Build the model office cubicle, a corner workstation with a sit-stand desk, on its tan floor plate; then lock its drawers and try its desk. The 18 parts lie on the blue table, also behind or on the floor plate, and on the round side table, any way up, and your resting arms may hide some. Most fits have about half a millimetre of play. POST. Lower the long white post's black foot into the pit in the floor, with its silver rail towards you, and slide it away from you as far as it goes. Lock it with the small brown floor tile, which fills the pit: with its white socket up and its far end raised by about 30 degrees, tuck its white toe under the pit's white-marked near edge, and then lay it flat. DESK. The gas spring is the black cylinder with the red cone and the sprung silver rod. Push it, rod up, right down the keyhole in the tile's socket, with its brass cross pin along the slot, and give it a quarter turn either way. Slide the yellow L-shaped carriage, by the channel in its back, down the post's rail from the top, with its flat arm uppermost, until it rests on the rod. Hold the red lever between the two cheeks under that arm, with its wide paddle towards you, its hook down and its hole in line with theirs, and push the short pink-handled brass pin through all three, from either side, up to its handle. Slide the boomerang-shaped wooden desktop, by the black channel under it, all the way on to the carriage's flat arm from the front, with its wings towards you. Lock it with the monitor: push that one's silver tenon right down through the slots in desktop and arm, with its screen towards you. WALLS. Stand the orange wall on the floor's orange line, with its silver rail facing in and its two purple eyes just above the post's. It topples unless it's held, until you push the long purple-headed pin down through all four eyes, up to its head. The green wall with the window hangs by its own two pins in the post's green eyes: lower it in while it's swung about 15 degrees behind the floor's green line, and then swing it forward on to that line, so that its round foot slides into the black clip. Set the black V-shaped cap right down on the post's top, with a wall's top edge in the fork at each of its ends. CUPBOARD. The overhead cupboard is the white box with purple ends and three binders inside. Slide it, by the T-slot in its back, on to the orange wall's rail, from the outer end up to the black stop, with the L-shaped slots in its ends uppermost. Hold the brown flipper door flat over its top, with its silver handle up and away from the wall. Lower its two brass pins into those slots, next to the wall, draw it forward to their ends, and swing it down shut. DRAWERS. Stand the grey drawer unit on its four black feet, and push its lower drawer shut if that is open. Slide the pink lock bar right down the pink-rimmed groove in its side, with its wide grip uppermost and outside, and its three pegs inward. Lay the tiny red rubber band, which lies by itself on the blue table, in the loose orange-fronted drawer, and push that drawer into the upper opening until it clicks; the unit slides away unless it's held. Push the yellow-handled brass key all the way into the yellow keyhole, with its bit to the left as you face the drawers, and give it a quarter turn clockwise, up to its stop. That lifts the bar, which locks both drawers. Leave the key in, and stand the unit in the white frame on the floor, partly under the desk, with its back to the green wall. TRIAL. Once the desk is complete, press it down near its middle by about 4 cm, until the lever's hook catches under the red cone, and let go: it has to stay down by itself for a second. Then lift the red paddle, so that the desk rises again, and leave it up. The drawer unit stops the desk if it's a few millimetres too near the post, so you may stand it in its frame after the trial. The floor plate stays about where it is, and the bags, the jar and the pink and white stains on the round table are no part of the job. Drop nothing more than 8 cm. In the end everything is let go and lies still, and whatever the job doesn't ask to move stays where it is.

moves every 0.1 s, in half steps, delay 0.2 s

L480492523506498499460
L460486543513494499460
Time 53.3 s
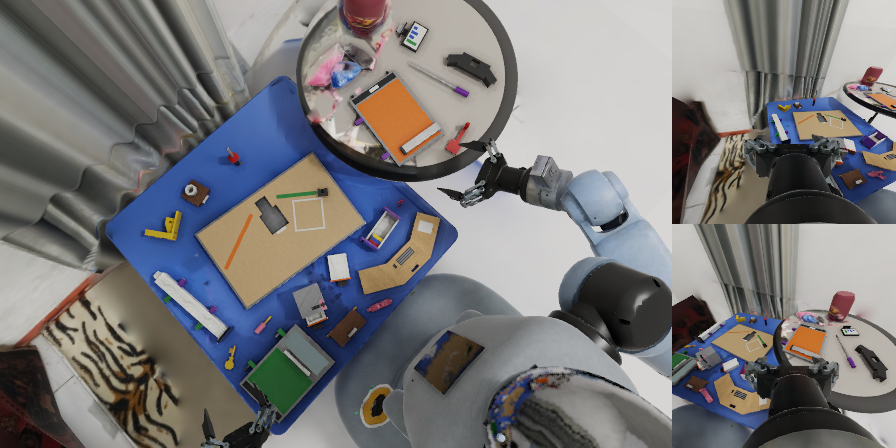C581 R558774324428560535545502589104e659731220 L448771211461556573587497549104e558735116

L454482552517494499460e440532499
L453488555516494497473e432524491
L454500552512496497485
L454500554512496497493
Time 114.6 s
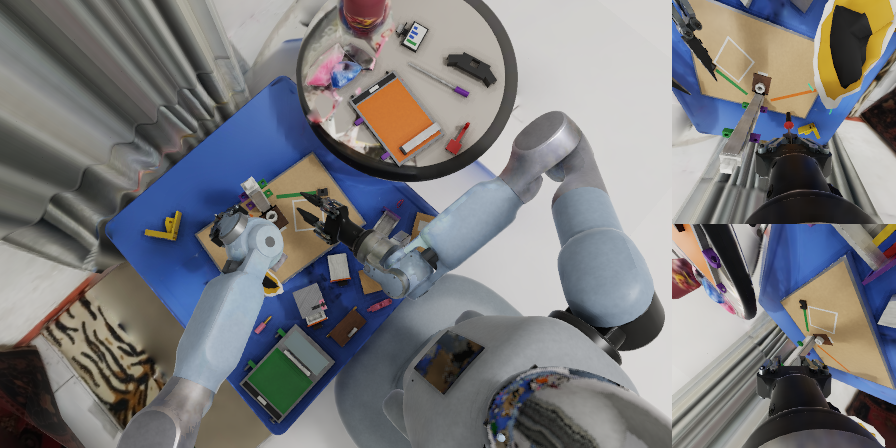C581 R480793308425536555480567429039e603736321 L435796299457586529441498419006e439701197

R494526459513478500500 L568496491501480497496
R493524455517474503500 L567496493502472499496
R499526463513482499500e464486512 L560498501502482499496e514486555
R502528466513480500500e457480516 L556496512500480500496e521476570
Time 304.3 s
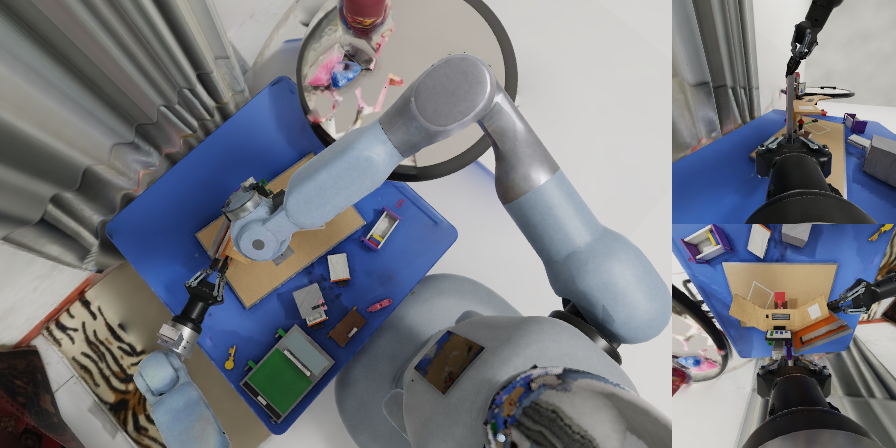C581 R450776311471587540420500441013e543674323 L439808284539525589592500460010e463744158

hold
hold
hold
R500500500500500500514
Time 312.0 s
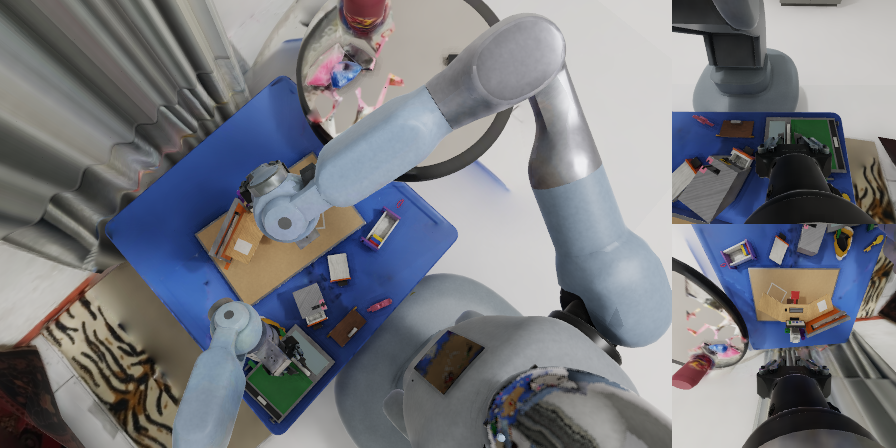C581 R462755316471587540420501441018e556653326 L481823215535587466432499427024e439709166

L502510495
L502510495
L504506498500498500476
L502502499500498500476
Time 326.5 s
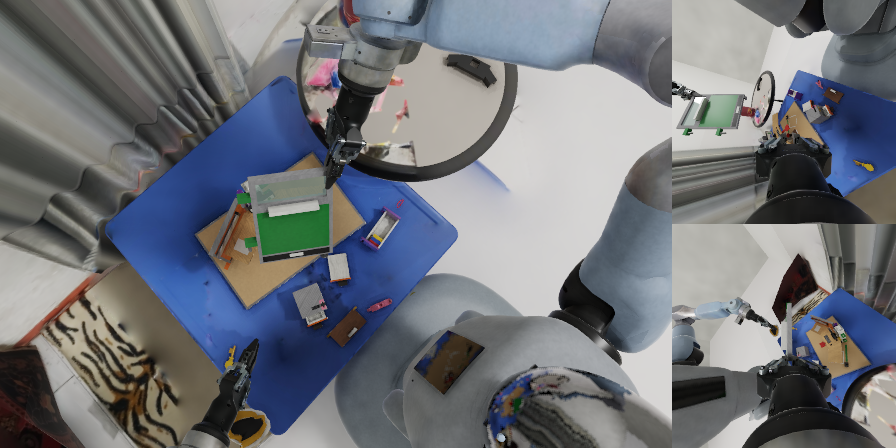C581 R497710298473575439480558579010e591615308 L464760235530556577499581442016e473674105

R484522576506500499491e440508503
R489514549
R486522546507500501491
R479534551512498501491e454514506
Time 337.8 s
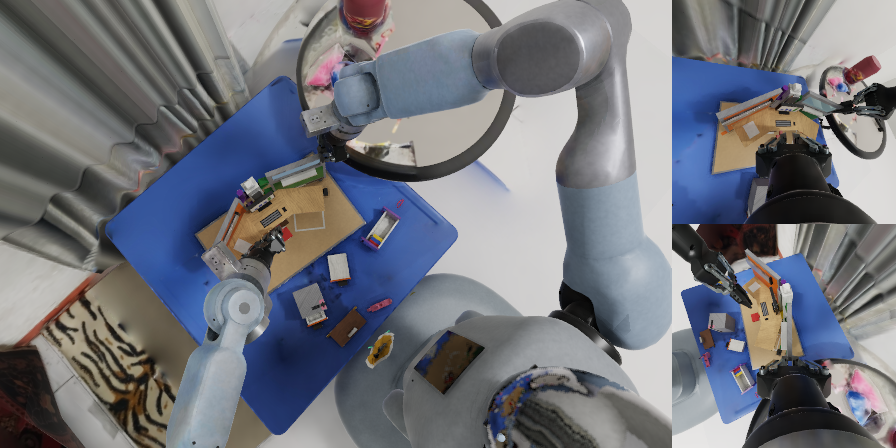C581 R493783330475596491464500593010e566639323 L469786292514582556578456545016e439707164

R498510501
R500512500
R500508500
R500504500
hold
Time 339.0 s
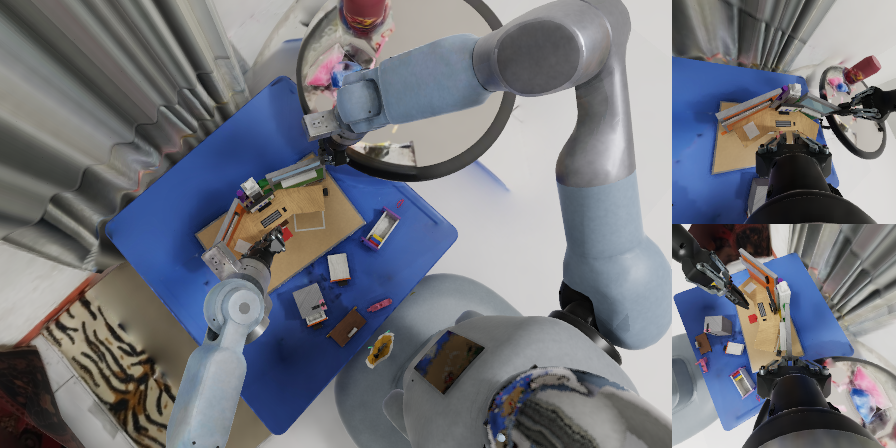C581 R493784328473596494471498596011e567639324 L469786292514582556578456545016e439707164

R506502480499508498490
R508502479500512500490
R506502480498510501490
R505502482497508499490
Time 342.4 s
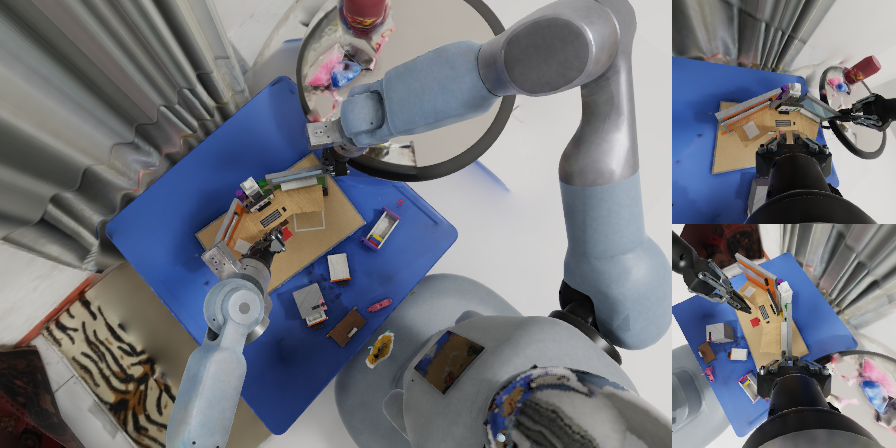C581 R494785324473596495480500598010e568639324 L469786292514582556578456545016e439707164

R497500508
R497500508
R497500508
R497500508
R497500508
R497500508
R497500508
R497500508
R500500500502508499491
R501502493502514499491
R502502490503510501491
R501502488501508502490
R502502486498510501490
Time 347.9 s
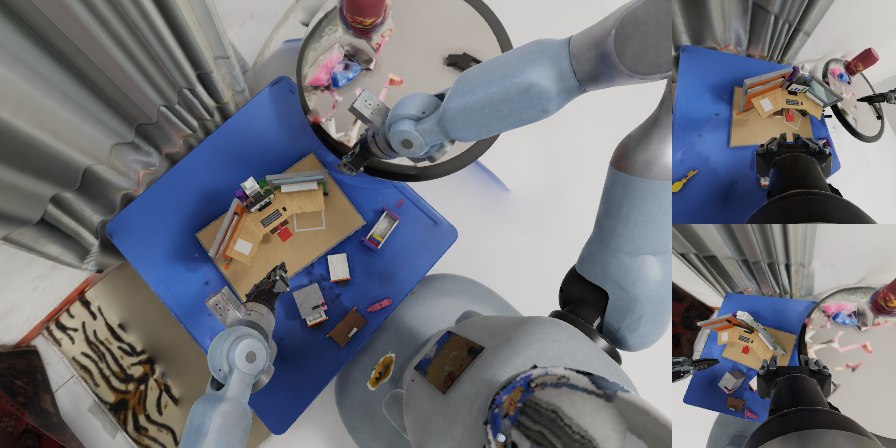C581 R506769326466594509557513581053e594632324 L471786273514582556578456545016e442700146

R535498519489536509500e585548514 Le495484504
R538500520489536509500e597566515
R536502516487536510500
R537502518489536509500
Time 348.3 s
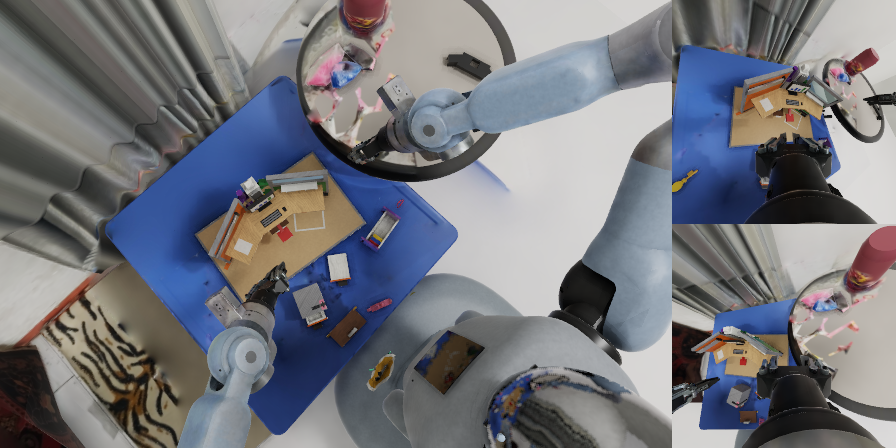C581 R513769331463592511576523561053e609640327 L471786273514582556578456545016e441698146

R541502523488536508500e594574494
R541502523486534508500e605594489
R537502523486534513500
R539504524488534512500
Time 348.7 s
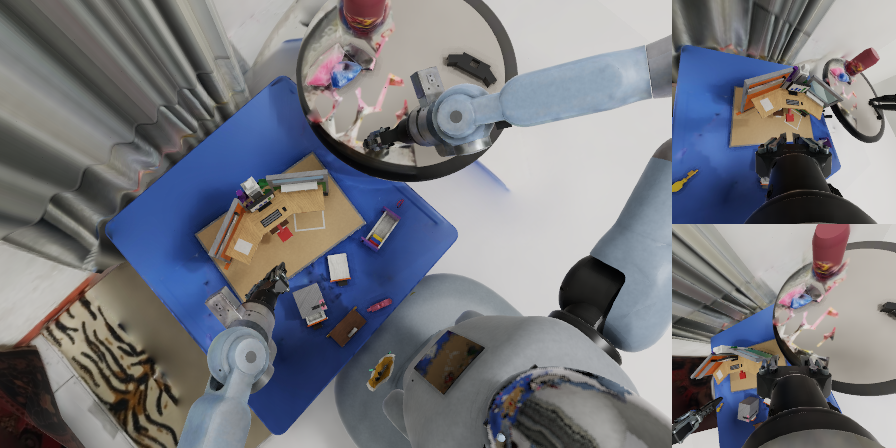C581 R522769336461591514588533534053e629654327 L471786273513582556578456545016e441698146

R542504525487536510500
R542504525487536510500e582608454 Le495488504
R541504527486534513500e580620444 Le495486504
R544506528486534513500
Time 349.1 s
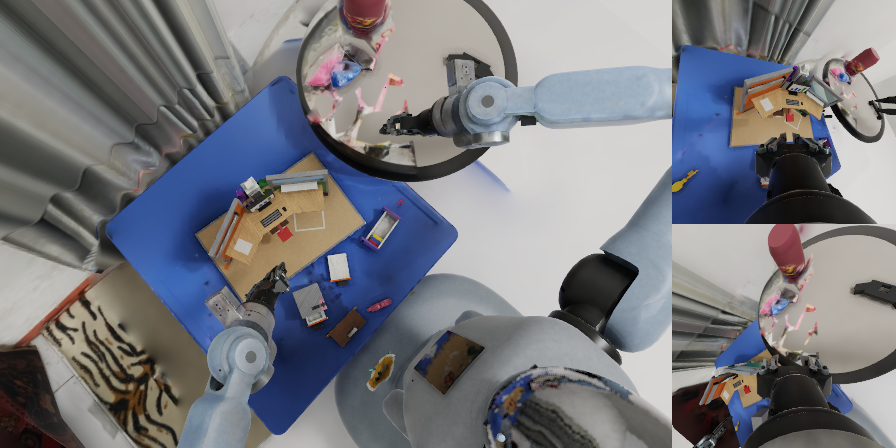C581 R531771342458589517591541507053e647671320 L471786273514582556578456545016e441698146

R548508533487536510500
R545508532486536513500e545606431
R545508532486536513500e538614425
R538506531485534516500
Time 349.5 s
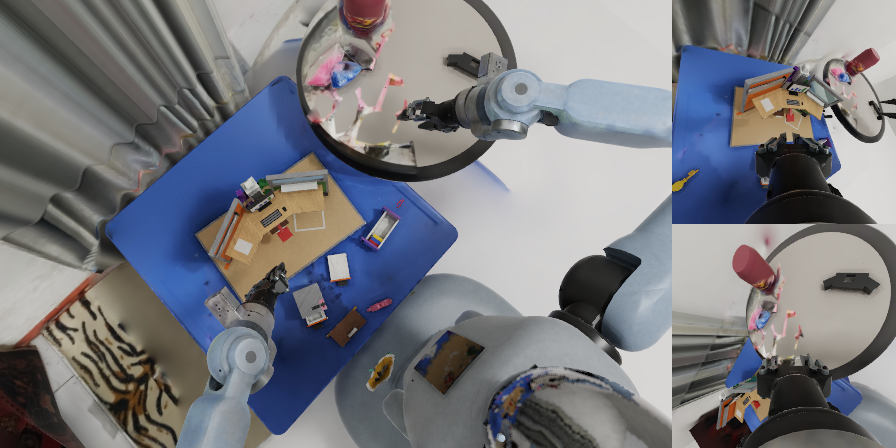C581 R541772347456588519586548480053e660691309 L471786273513582556578457545016e441697147

R540504534487534515500
R547508536486534513500
R547510531484534514500e505574438
R548510533484534514500e496580438
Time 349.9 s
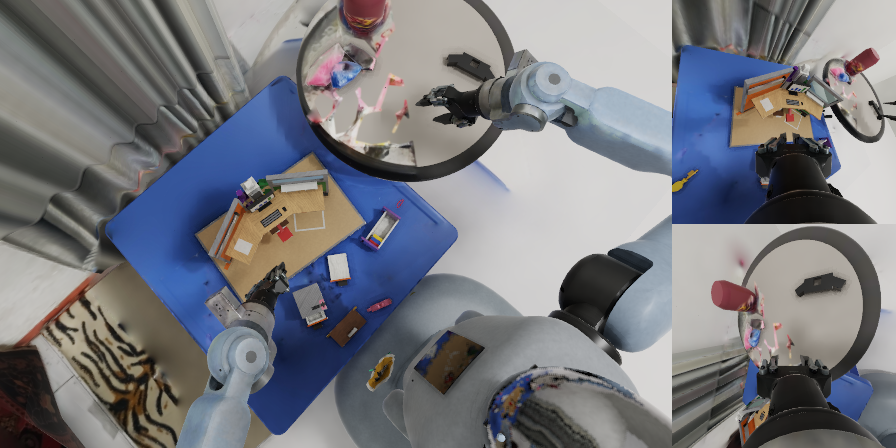C581 R549773353453585522575552458053e665707296 L471786273513582556578457545016e441697147

R544508535484534514500 Le497488503
R543506537485534516500 Le495488504
R544508535485534516500e483562453
R545510532484534514500e475568454
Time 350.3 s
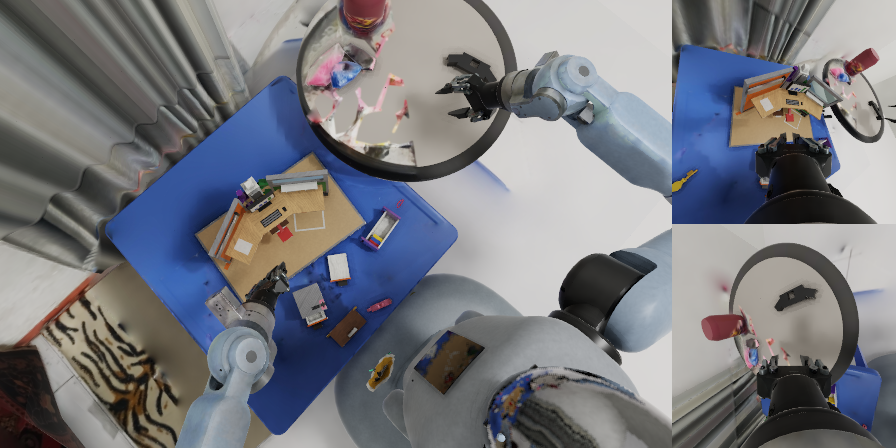C581 R560776360450583524555551434053e665722284 L471786273514582556578456545016e441696147

R539506533485534516500
R539506533485532516500
R540508530483532516500e463558473
R538508531483532516500e455562474
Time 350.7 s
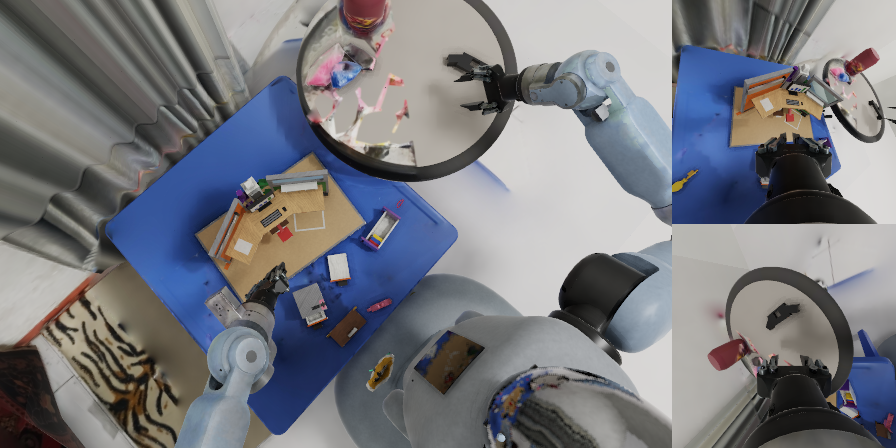C581 R569778366448581526532547418053e662732275 L471786273513582556578457545016e440695148

R537506532483532516500
R537504532483532516500
R537506527482532517500e455546488
R533508524482532517500e447552489
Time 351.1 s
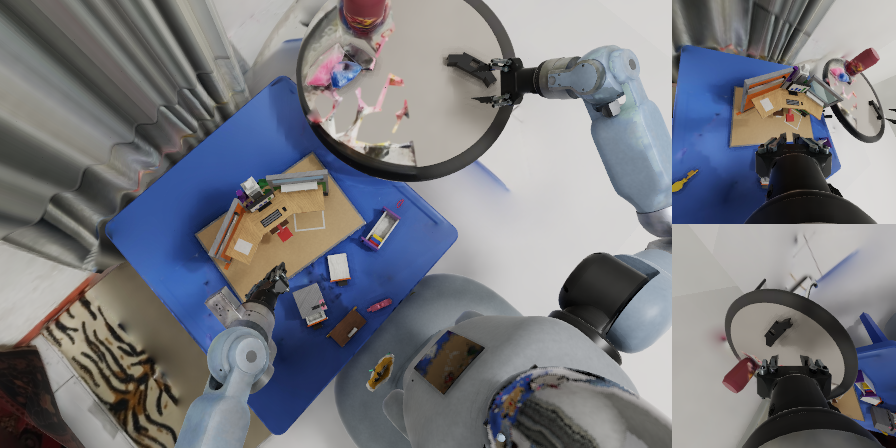C581 R577780372445579529507538408053e655742271 L471786273513582556578456545016e440695148

R528504527484532518500
R527502525484530518500 Le497490503
R526504519483528516500e457532502 Le497488503
R517504512488518512500e455532503
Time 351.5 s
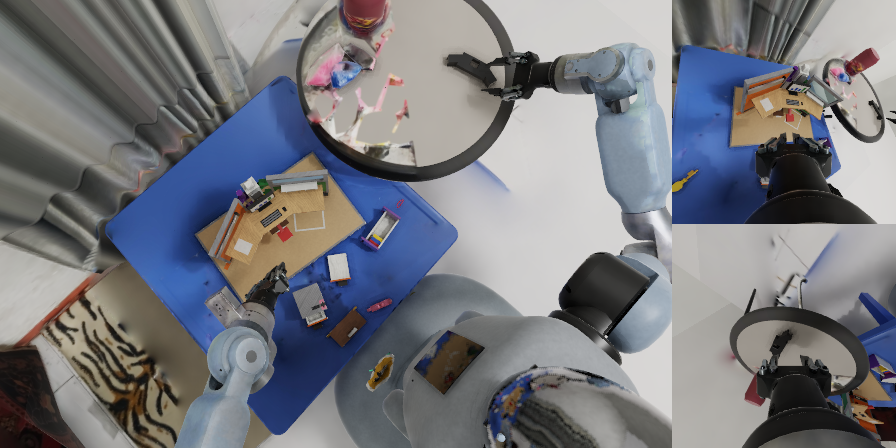C581 R583781376443576531485527405053e648749269 L471786273513582556578456545016e440695148

R508500512491516513500
R513500514490518511500
R511502510489516509500
R505500506493510508500e473516504
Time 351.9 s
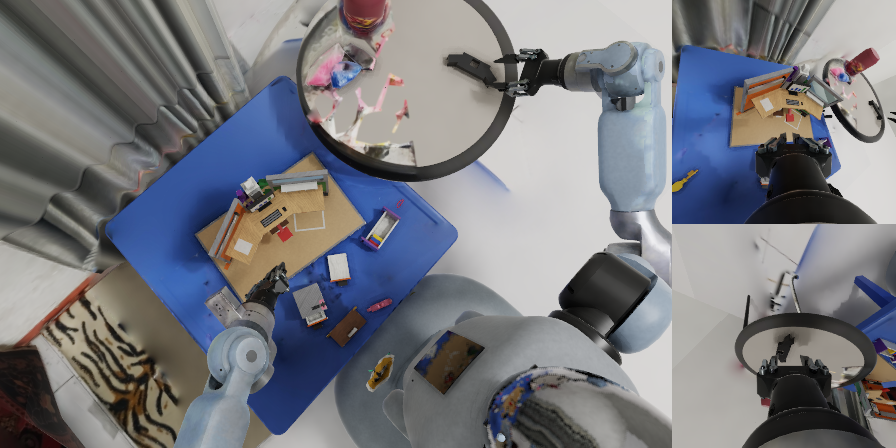C581 R587782379441574533466514407053e641754269 L471786273513582556578456545016e440694148

R505500506493510508500e469518503
R507500510492514510500
R511500510492516510500
R510502507491514509500
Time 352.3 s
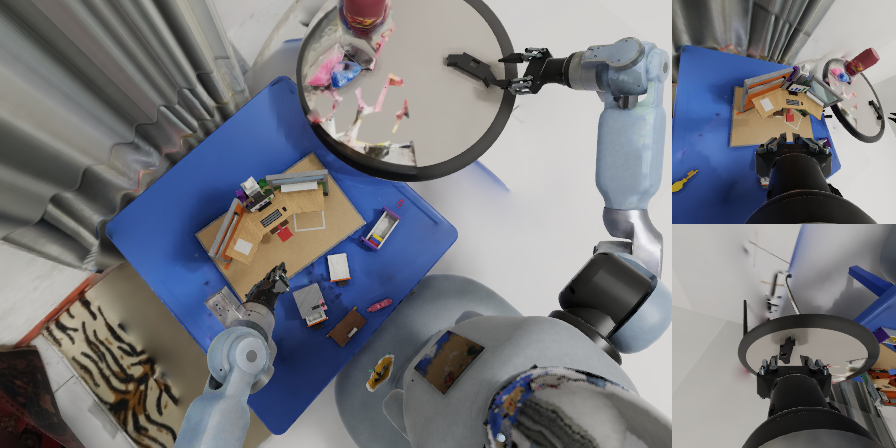C581 R589782380440573533459507409053e637756270 L471786273513582556578456545016e440694148

R502500504495508504500
Re487506501
hold
hold
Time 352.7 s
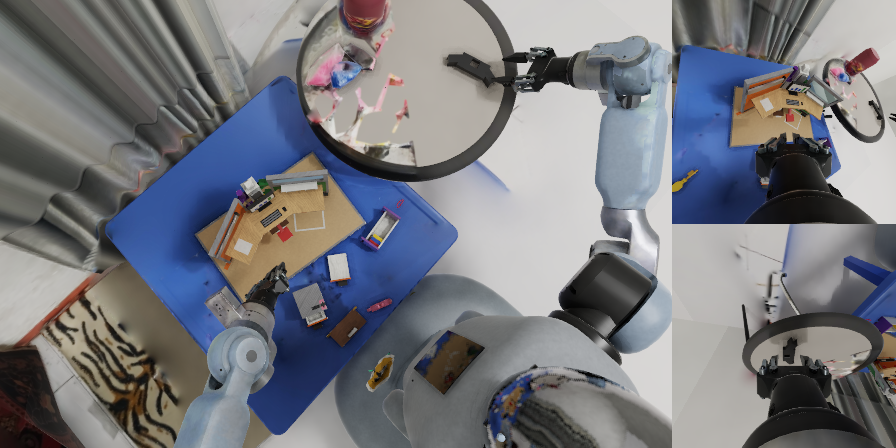C581 R591783381440572534450499413053e635757270 L471786273513582556578456545016e440694148

hold
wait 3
R489514505
R480524509
R477526508499500503500
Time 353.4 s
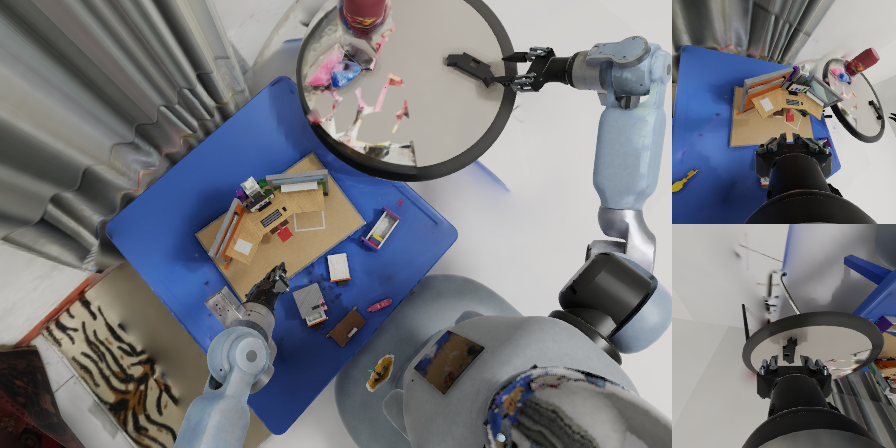C581 R590783382439572535450500413053e634758271 L471786273513582556578456545016e440694148

R484522508
R485518507
R487516506e478510504
R489512505e479508503
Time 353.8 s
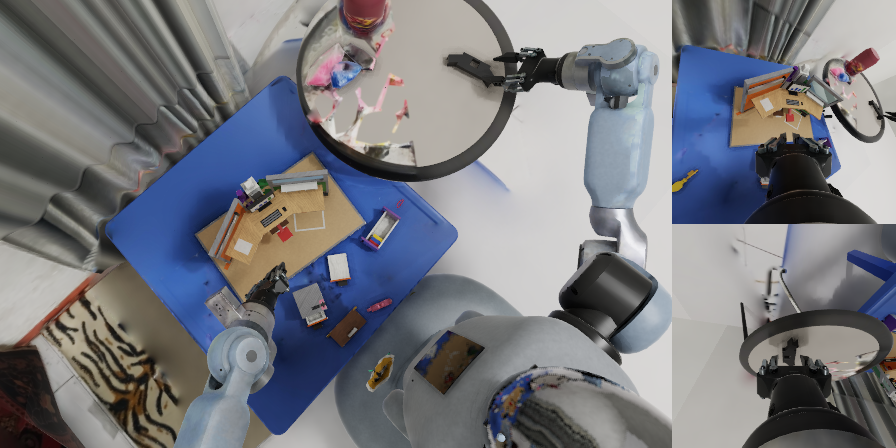C581 R587787383439571535450499413053e631759271 L471786273513582556578456545016e440694148

R489510505
R495508503
R495508503
R495510503
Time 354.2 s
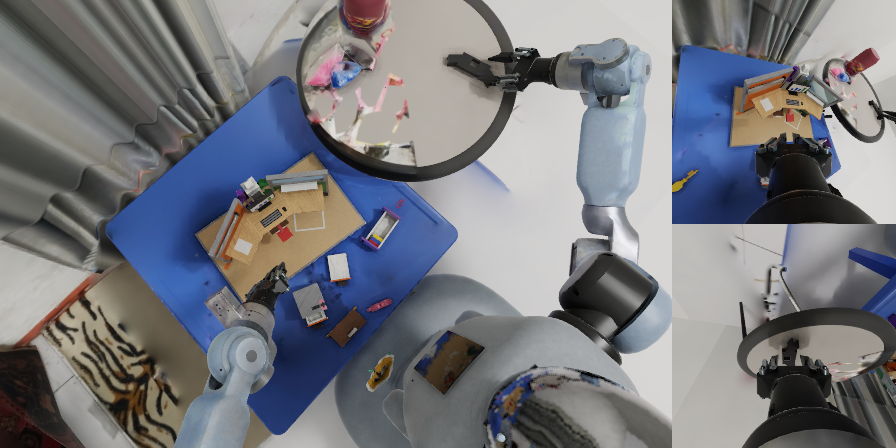C581 R585789384439571535450499413053e628760272 L471786273513582556578456545016e440694148

R493510503
R496508502500500500460
R498504501500500500460
R500504500500500500460
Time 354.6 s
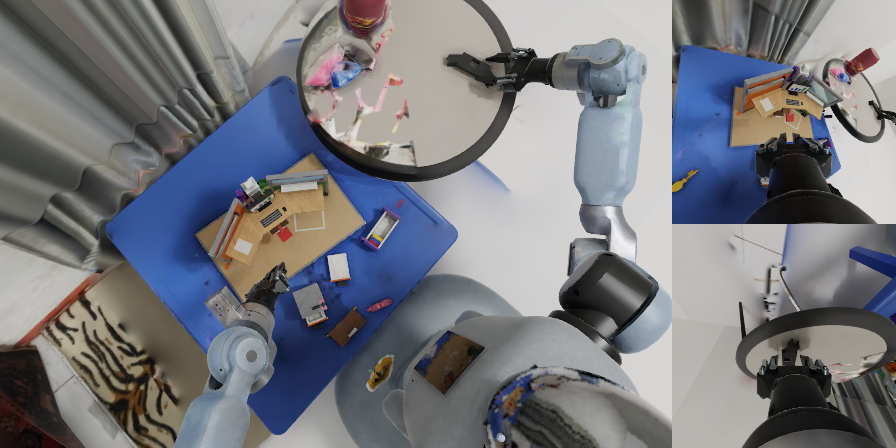C581 R584790385439571535450499413048e627761272 L471786273513582556578456545016e440694148

R500502500500500500465
R500502500500500500465
R500502500500500500465
hold
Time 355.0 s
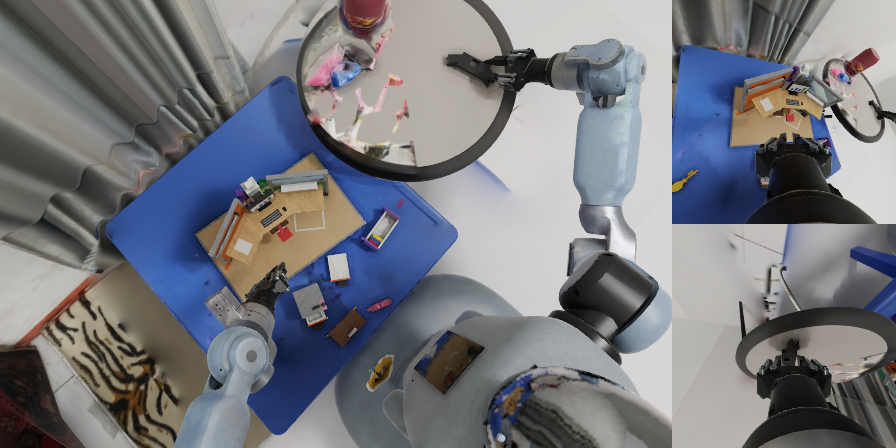C581 R584790385439571535450500413036e627761272 L471786273513582556578456545016e440694148

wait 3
R500476500
R499448498
R482424490501500497490
R464418479
R500452491504500485490
R550488512507504472490
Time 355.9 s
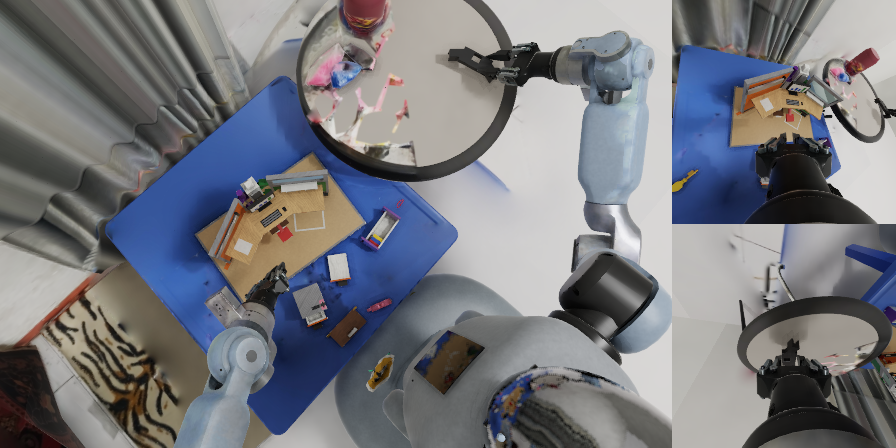C581 R581780384439571535449499414036e630759274 L471786273513582556578456545016e440694148

R560504516505504473490
R557502514503502477490e549470506
R566500518504504476490e553466506
R570500518504504474490
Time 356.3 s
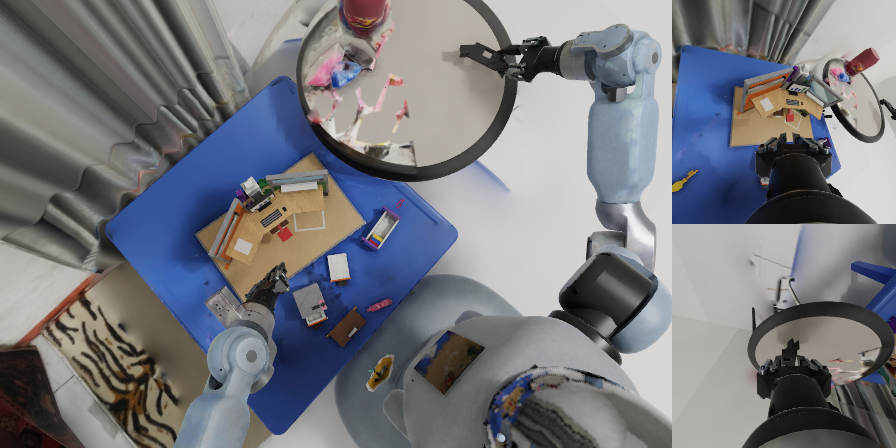C581 R589777385452579539448510415036e636755275 L471786273513582556578456545016e440694148

R569500517504504474490
R571494520504504476490
R573494519504504476490
R545494512503502483490e532472503
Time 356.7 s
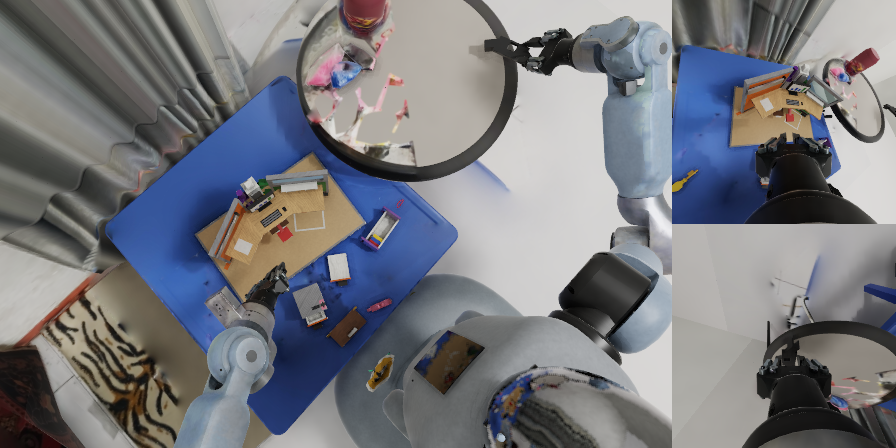C581 R603777389467585542449522417036e645749277 L471786273513582556578456545016e440694148

R543492511503502483490e535468504
R558490515503502479490
R571484520504504476490
R545490512502502486490
